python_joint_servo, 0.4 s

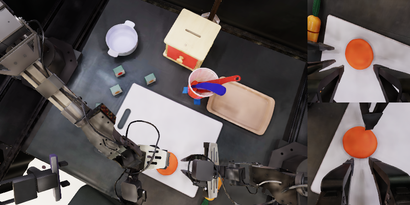R joints 17 0 60 -6 -18 5, -122 -121 47, -26 69 -68, 94 35 0, 25. L joints -21 24 9 21 32 36, -139 -39 57, 1 -50 -87, -31 82 -48, 51. Camera -118 -12 717, 21 10 -97, 42 -91 0
right.servo_j([0.294, 0.002, 1.044, -0.107, -0.313, 0.080])
right.gripper.move(0.025)
left.servo_j([-0.364, 0.420, 0.151, 0.362, 0.552, 0.632])
left.gripper.move(0.051)

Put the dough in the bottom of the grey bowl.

right.gripper.move(0.026)
left.servo_j([-0.387, 0.441, 0.146, 0.364, 0.543, 0.625])
left.gripper.move(0.053)
